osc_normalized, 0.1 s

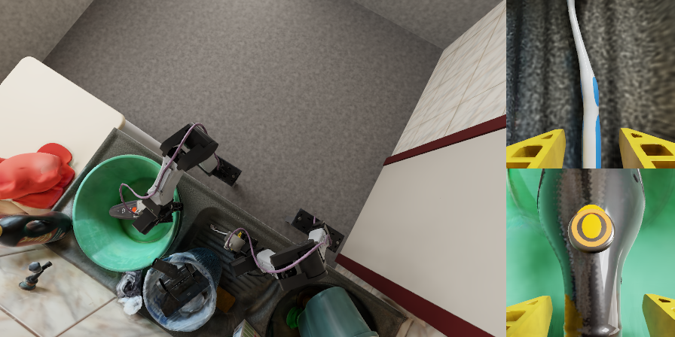R 252 -321 134, 15 -22 -96, -80 -60 1, 62. L 220 -3 32, 1 -55 -84, -100 -3 1, 36. Camera 62 -24 1149, -13 -8 -99, -54 84 0

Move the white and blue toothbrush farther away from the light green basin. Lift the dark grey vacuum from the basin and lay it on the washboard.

[0.000, 0.000, 0.000, 0.000, 0.000, 0.000, -0.22, 0.000, 0.000, 0.000, 0.000, 0.000, 0.000, 0.34]
